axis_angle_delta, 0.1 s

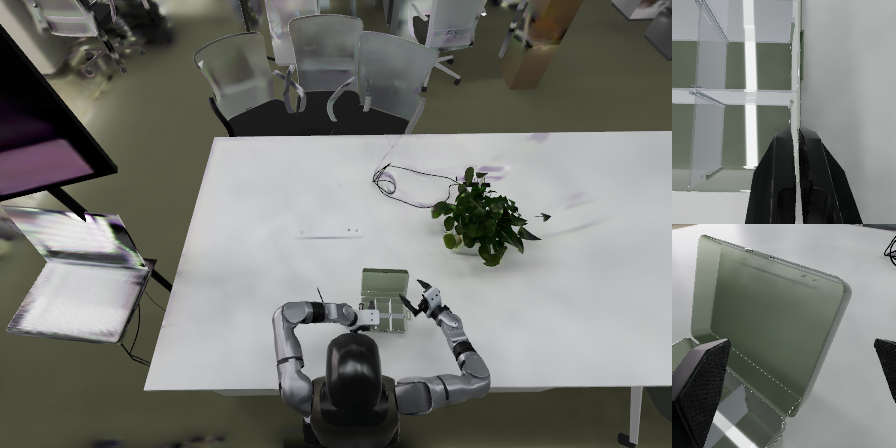R 342 -207 131, 78 59 -20, 61 -80 0, 79. L 234 -68 53, -4 -56 -83, -100 5 1, 2. Camera -89 29 1192, 55 1 -83, 0 -100 -2

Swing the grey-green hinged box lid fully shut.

right position: 0.7 -0.1 0.4; rotation: 0.01 0.11 0.99 9.1; gripper: 8.0
left position: 0.0 0.0 0.0; gripper: 0.0
